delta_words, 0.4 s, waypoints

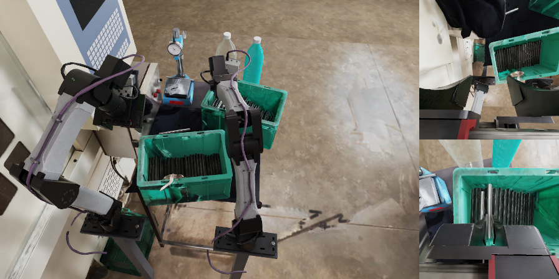R 73 806 857, 26 66 70, 94 0 -35, 10. L -257 656 562, 4 88 47, 99 1 -10, 87. Camera 956, 0 79 62, 100 0 0

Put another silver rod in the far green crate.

R right 1 down 3 tipaway 0 close 10 L right 0
